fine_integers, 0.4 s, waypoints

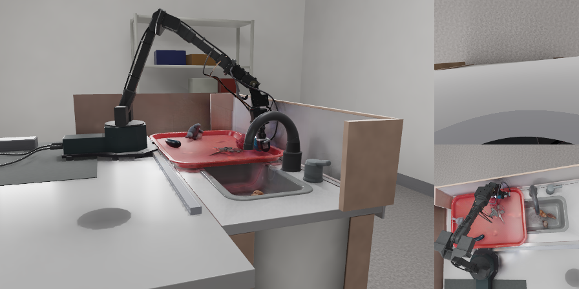R 357 -80 26, 17 -1 -99, -5 -100 0, 31. Camera -30 -948 221, 28 94 -20, 96 -29 1
35709,-8041,2582,31235,-778,2690,3115

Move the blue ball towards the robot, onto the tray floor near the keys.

33468,-8279,7983,31308,-830,2573,2457
